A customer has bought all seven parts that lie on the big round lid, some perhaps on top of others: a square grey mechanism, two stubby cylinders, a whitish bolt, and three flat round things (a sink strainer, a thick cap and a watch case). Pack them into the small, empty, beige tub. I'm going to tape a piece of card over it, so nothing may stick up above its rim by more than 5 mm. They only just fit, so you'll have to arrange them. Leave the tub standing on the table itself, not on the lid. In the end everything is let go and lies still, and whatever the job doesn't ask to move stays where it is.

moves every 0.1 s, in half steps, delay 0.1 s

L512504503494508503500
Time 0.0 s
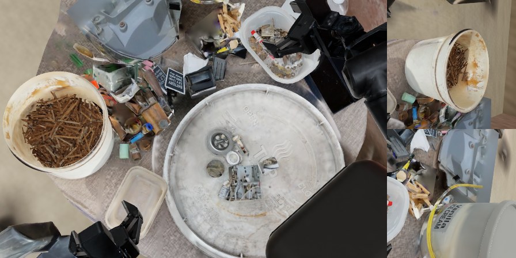C576 R541759375436562545558501581106e610720275 L449754270458557571586498551106e514714161

L522508506487514506500
L547514514474532513500
L568520519463548515500e385494490
L590524528458568520495e348490506
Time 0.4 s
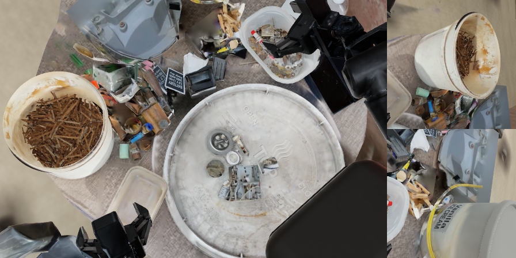C576 R541759375436562545558501581106e610720275 L455758270466565568592509537106e505713160

L598526530459578522495
L604530532464586521493
L603530530468590518500
L590528525474588524500
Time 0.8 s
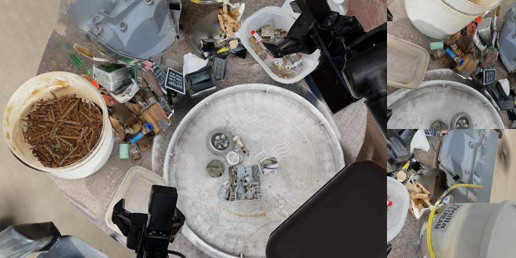C576 R541759375436562545558501581106e610720275 L476764275493580559595524479101e475710167

L583524525482586531500
L571520521486582540500
L563514516488580548500
L556510515486578555495
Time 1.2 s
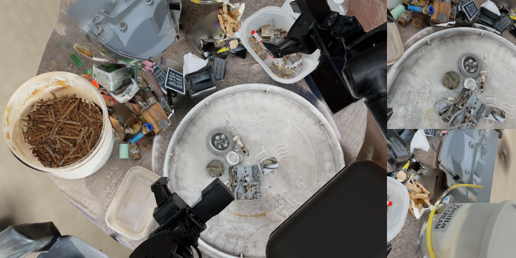C576 R541759375436562545558501581106e610720275 L492769279504588547560536428099e455702189

L552508514487580557495
L548508517484582558495
L542508515483580557500
L540504519482580554500
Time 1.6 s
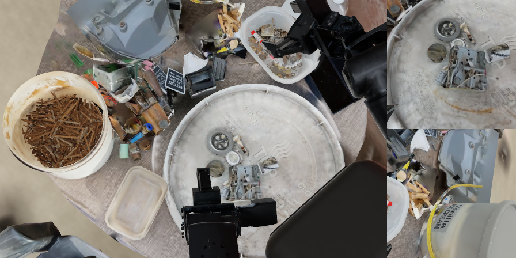C576 R541759375436562545558501581106e610720275 L504772281494593537498537407094e451692222

L540504519478580552500
L539504521475580550500e570430621
L539504521474580548500e560460575
L542508520472578544495
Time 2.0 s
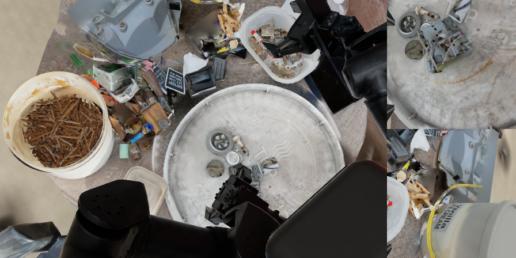C576 R541759375436562545558501581106e610720275 L514773283480594527439509422094e462679250

L544508519467576541495
L546512520466568534495
L547518519466564531500e543592467
L540528514472548523500e550602455
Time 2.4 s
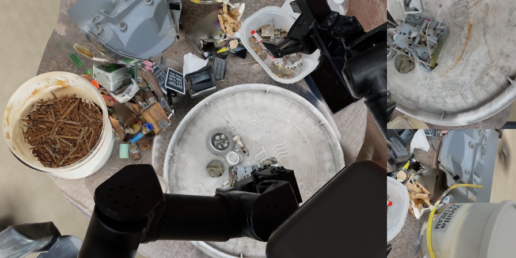C576 R541759375436562545558501581106e610720275 L523775287464591520409470471089e470686251

L533538508476534516500e559606444
L522538499485514505500
L515532495495500497500
L505516499
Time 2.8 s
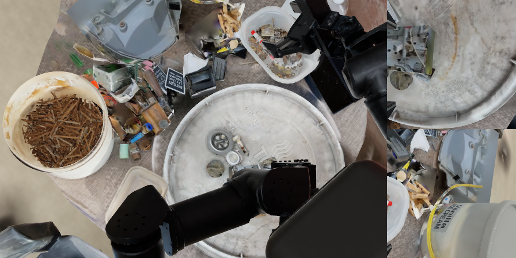C576 R541759375436562545558501581106e610720275 L526781288460590516408461489089e477699245

L503504499
hold
hold
L502512504499502497500
L504524505
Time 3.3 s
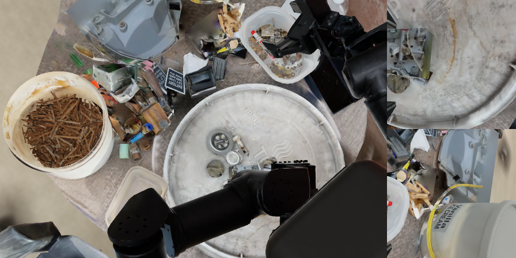C576 R541759375436562545558501581106e610720275 L527783288461591516408462489089e479701244

L504542505500504496500
L511556502500504493500
L504544500
L506528494
